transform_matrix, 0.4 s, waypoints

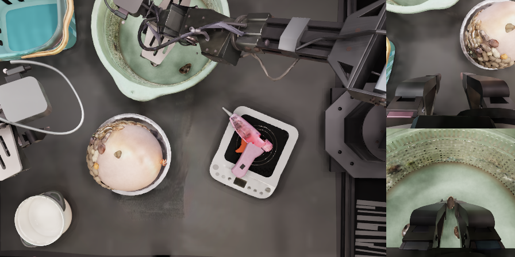R 231 16 27, 28 56 -78, 90 -44 0, 9. L 20 165 215, 8 -16 -98, -90 -43 -1, 27. Camera 22 -132 689, -3 8 -100, 0 -100 -8
right matrix: 0.343 0.898 0.276 0.231 0.703 -0.441 0.558 0.016 0.623 0.003 -0.783 0.027; gripper: 0.009
left matrix: 0.422 -0.903 0.084 0.020 -0.888 -0.430 -0.163 0.165 0.183 -0.006 -0.983 0.215; gripper: 0.027

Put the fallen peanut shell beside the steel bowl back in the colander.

right matrix: 0.351 0.898 0.266 0.228 0.718 -0.440 0.539 0.012 0.601 0.002 -0.799 0.012; gripper: 0.002
left matrix: 0.422 -0.903 0.085 0.020 -0.888 -0.430 -0.164 0.165 0.184 -0.006 -0.983 0.215; gripper: 0.028
